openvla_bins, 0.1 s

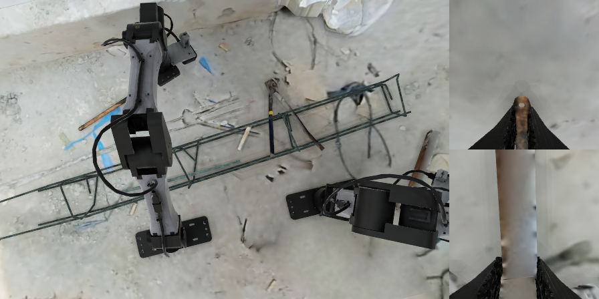R 504 128 970, 12 -19 97, 90 44 -2, 29. L -167 -210 1010, 0 12 99, 54 83 -10, 11. Camera 1004, 0 -9 -100

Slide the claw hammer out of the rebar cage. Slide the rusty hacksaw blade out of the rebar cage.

128 128 128 128 128 128 0 128 128 128 128 128 128 0
